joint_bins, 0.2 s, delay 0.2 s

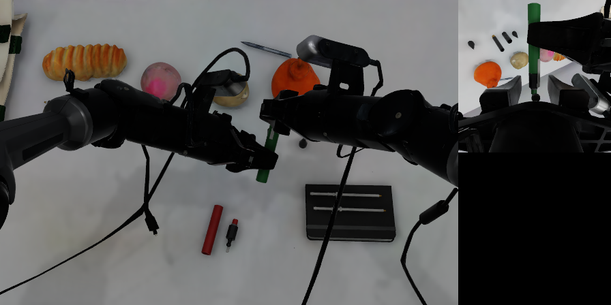R joints 26 101 -57 57 16 -19, 364 -48 212, 48 52 -71, -11 84 53, 39. L joints -26 117 -67 -79 48 70, 316 -24 174, -1 -82 -57, 60 45 -66, 15. Camera -1 6 841, 44 2 -90, 0 -100 -3

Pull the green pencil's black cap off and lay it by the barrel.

128 128 128 128 128 128 102 128 128 128 128 128 128 0
